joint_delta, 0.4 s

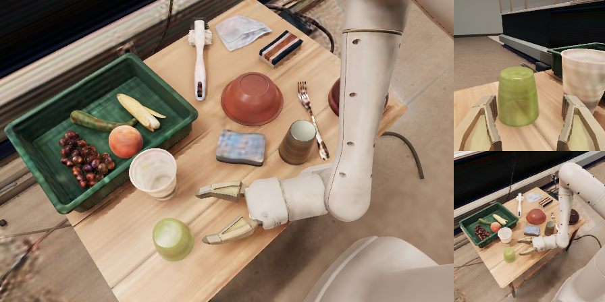R joints 8 70 49 126 -14 -74 -224, 431 209 69, 54 84 -10, 84 -54 0, 100. Camera 297 271 618, 33 -31 -89, -69 -72 -1

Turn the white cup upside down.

R468500516486542476489514
